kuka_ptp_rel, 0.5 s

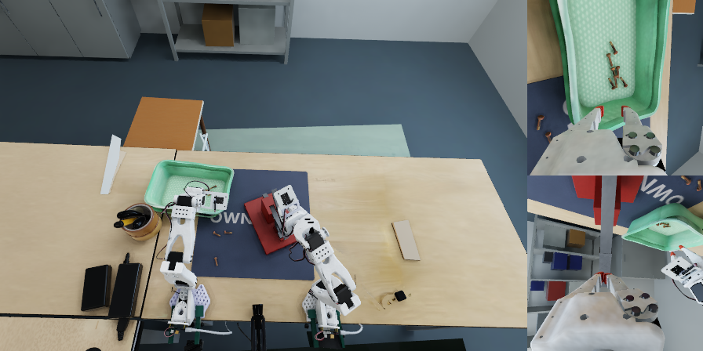R joints -37 -34 4 58 90, 203 -52 201, 74 44 -52, -52 85 -2, 0. L joints 1 1 -17 75 1, 275 179 127, 51 -1 -86, 85 -10 51, 20. Camera -103 -3 871, 52 -1 -85, 2 -100 2

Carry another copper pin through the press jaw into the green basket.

L: PTP_REL {A1 11.50, A2 -12.36, A3 17.50, A4 1.78, A5 5.30}
L: GRIP(20.5)
